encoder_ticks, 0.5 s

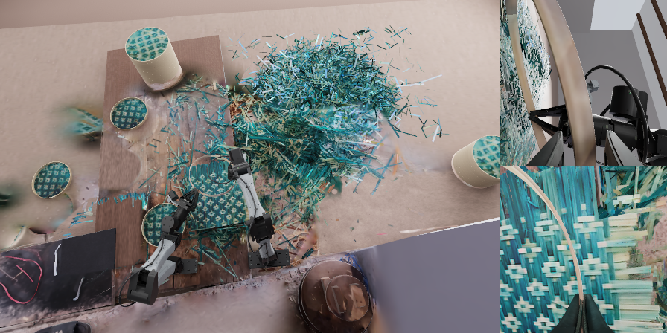R joints 13 109 104 -68 -8 20, 407 -110 180, 25 20 -95, -7 -97 -22, 3. L joints -16 65 18 53 19 -92, 320 81 247, 81 -58 10, -8 6 99, 28. Camera -26 -201 1453, 34 1 -94, -8 -100 -5
2201,3290,3230,1272,1955,2275,3,1864,2786,2248,2655,2267,998,28

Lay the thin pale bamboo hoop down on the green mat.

2201,3290,3230,1272,1959,2275,0,1849,2814,2263,2667,2253,1000,28
